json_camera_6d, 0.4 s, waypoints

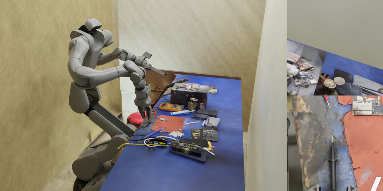R 18 138 1813, 15 77 62, 90 15 -41, 28. L 153 -159 2068, 88 44 -15, -19 4 -98, 119. Camera 825, 0 -94 -34
{"right": {"position": [0.018, 0.138, 1.813], "rotation": [0.406, -0.618, 0.673, 0.901, 0.150, -0.407], "gripper": 0.028}, "left": {"position": [0.153, -0.159, 2.068], "rotation": [0.429, -0.895, -0.119, -0.185, 0.042, -0.982], "gripper": 0.119}}

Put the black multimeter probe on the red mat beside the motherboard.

{"right": {"position": [0.017, 0.138, 1.813], "rotation": [0.396, -0.619, 0.678, 0.906, 0.142, -0.400], "gripper": 0.028}, "left": {"position": [0.153, -0.159, 2.068], "rotation": [0.429, -0.895, -0.119, -0.185, 0.042, -0.982], "gripper": 0.119}}
